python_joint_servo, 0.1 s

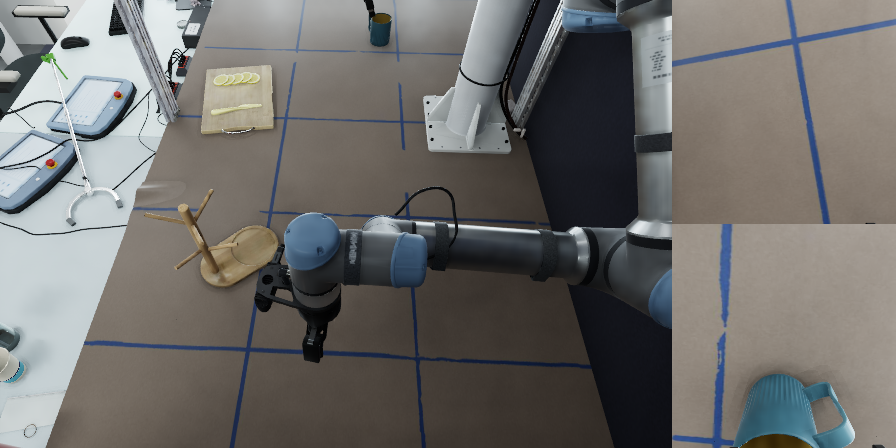R joints 46 -97 119 -94 130 38, 309 -486 120, -28 -4 -96, 12 -99 0, 87. L joints -89 -80 -102 -89 -133 8, 421 830 219, -2 6 -100, -18 -98 -5, 87. Camera 381 1119 1011, 2 -56 -82, -100 -4 -1
right.servo_j([0.810, -1.691, 2.085, -1.632, 2.274, 0.661])
right.gripper.move(0.087)
left.servo_j([-1.551, -1.401, -1.780, -1.551, -2.326, 0.145])
left.gripper.move(0.087)

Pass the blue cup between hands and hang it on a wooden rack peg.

right.servo_j([0.659, -1.700, 2.169, -1.639, 2.265, 0.810])
right.gripper.move(0.088)
left.gripper.move(0.088)
